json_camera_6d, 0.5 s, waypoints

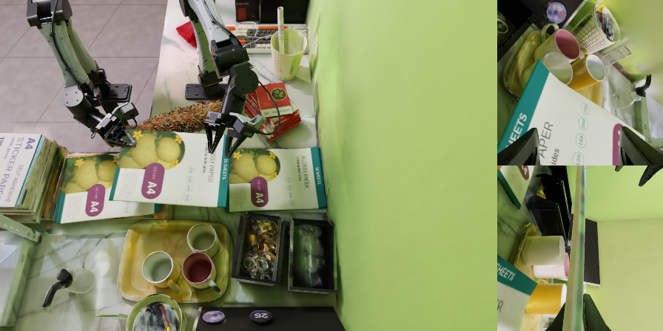R -339 -65 966, 85 50 -17, 4 -37 -93, 6. L -71 -39 856, -26 96 4, -70 -16 -70, 54. Camera 1014, 0 -45 -89
{"right": {"position": [-0.339, -0.065, 0.966], "rotation": [0.523, -0.782, 0.338, 0.039, -0.374, -0.927], "gripper": 0.006}, "left": {"position": [-0.071, -0.039, 0.856], "rotation": [0.665, 0.208, -0.717, -0.699, -0.165, -0.696], "gripper": 0.054}}

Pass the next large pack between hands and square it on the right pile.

{"right": {"position": [-0.411, -0.073, 0.935], "rotation": [0.468, -0.795, 0.385, 0.013, -0.430, -0.903], "gripper": 0.000}, "left": {"position": [-0.116, -0.054, 0.870], "rotation": [0.719, 0.418, -0.555, -0.437, -0.349, -0.829], "gripper": 0.056}}
